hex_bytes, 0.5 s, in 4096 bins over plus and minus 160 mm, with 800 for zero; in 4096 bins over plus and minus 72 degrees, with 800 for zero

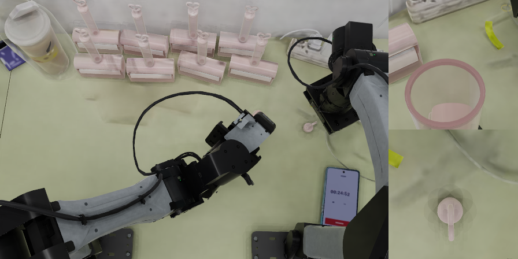R 276 704 229, 12 99 5, 44 0 -90, 52. L 120 681 193, 59 45 67, 73 6 -68, 19. Camera 812, 0 96 26, 100 0 0

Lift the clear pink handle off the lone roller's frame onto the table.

80080080080080080078651C70250D8965095AEDB4
